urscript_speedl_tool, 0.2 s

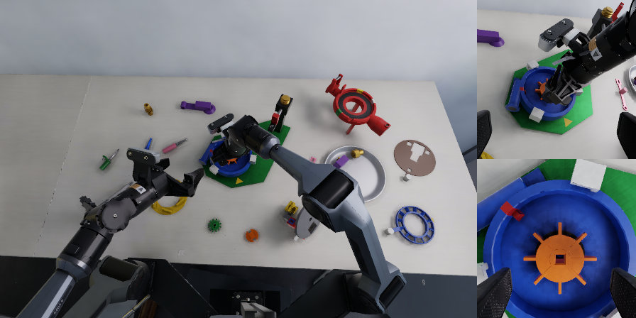R -20 803 394, -14 97 19, 84 2 54, 79. L -141 635 270, 48 54 69, 88 -30 -38, 100. Camera 871, 0 91 42, 100 0 0

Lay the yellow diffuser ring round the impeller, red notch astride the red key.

speedl(in_tool([-0.002, 0.000, -0.002, 0.00, 0.00, 0.00]), a=5) # right
rq_move(52) # right
speedl(in_tool([0.000, 0.000, 0.000, 0.00, 0.00, 0.00]), a=5) # left
rq_move(0) # left
